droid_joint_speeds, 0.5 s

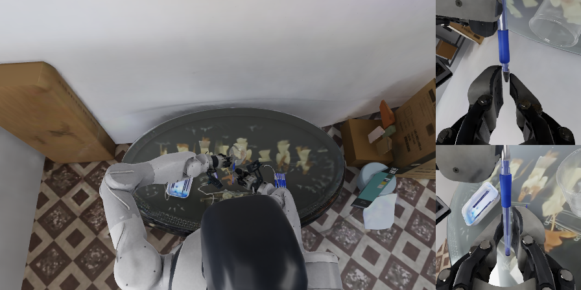R joints -97 -78 81 -92 -49 -32 34, 430 -37 152, 57 78 -28, 60 -62 -51, 8. L joints 14 -63 28 -82 156 8 -1, 478 -25 206, 33 -77 -55, 60 62 -51, 6. Camera 19 53 1379, 41 0 -91, 3 -100 2

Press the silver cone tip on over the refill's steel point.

[0.00, 0.00, 0.00, 0.00, 0.00, 0.00, 0.00, 1.00, 0.00, -0.02, 0.08, -0.02, -0.01, 0.00, -0.09, 1.00]
